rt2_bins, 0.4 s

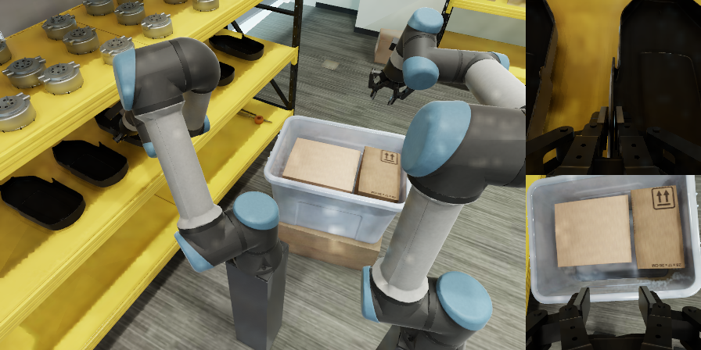R 515 87 292, 21 20 -96, 14 -98 -17, 45. L 168 913 60, 6 65 -76, 100 0 8, 6. Camera -500 -37 952, 60 32 -73, 47 -88 0

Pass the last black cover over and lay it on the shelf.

0 128 128 128 128 128 128 120 128 129 123 128 128 128 255
